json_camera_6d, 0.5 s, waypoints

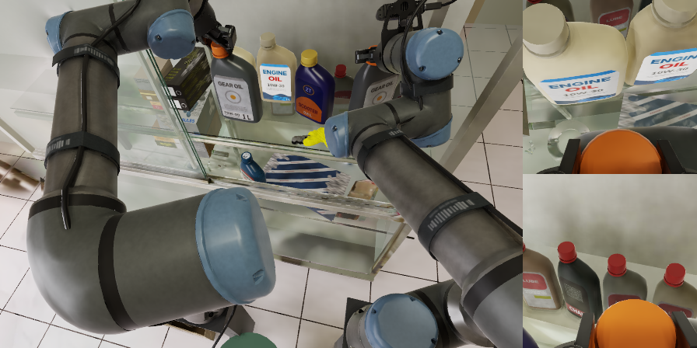R 279 -295 766, 3 -36 93, 99 -8 -7, 46. L -100 -316 781, 28 12 95, 92 27 -30, 45. Camera 1102, -10 -55 -83
{"right": {"position": [0.279, -0.295, 0.766], "rotation": [-0.101, -0.928, -0.358, 0.994, -0.082, -0.067], "gripper": 0.046}, "left": {"position": [-0.100, -0.316, 0.781], "rotation": [0.289, -0.957, 0.036, 0.917, 0.265, -0.299], "gripper": 0.045}}

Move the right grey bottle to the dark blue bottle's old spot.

{"right": {"position": [0.354, -0.246, 0.717], "rotation": [0.088, -0.915, -0.393, 0.948, 0.199, -0.250], "gripper": 0.006}, "left": {"position": [-0.100, -0.316, 0.781], "rotation": [0.289, -0.957, 0.036, 0.917, 0.266, -0.299], "gripper": 0.005}}
